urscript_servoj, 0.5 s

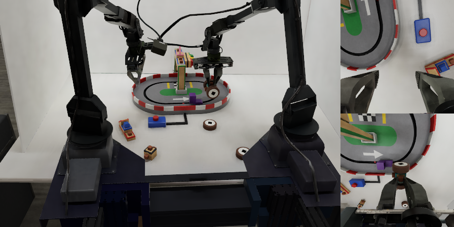R joints 23 23 9 -3 59 23, 391 -123 124, 0 -2 -100, 4 -100 2, 13. L joints -20 0 28 0 50 78, 347 161 183, 18 -7 -98, -97 16 -19, 59. Camera -723 124 713, 84 -6 -55, -7 -100 0
servoj([0.4036, 0.4018, 0.1527, -0.0557, 1.0236, 0.4062]) # right
rq_move(207) # right
servoj([-0.3514, 0.0012, 0.4904, -0.0069, 0.8715, 1.3673]) # left
rq_move(31) # left

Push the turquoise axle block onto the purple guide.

servoj([0.4217, 0.5190, 0.0703, -0.0517, 0.9795, 0.4419]) # right
rq_move(255) # right
rq_move(29) # left
